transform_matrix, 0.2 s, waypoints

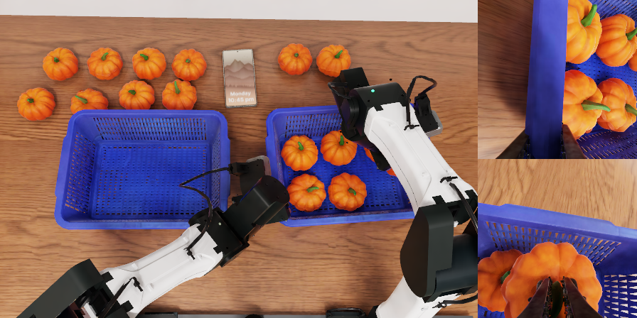R 348 -298 144, 6 -69 -72, -96 -24 15, 5. L 269 -49 92, 53 -45 -72, 6 -82 57, 17. Camera 46 35 896, 35 -1 -94, 1 -100 1
right matrix: 0.275 -0.959 0.062 0.348 -0.682 -0.240 -0.691 -0.298 0.678 0.148 -0.720 0.144; gripper: 0.005
left matrix: 0.845 0.061 0.531 0.269 0.344 -0.823 -0.453 -0.049 0.409 0.565 -0.717 0.092; gripper: 0.017

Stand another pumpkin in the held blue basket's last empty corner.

right matrix: 0.087 -0.995 0.053 0.296 -0.686 -0.098 -0.721 -0.296 0.723 0.026 -0.691 0.101; gripper: 0.000
left matrix: 0.851 0.065 0.521 0.267 0.337 -0.829 -0.447 -0.049 0.403 0.556 -0.727 0.090; gripper: 0.000
